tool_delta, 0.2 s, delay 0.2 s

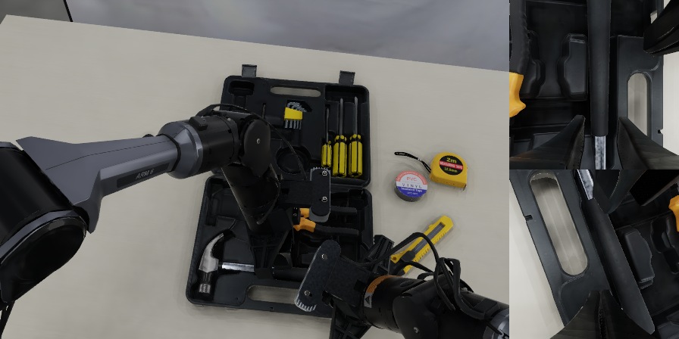R 108 651 210, -27 89 38, 47 -22 85, 0. L 43 648 265, 29 92 -26, -13 -23 -96, 23. Camera 715, 0 85 53, 100 0 0

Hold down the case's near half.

R500500500 L501502508498500499499
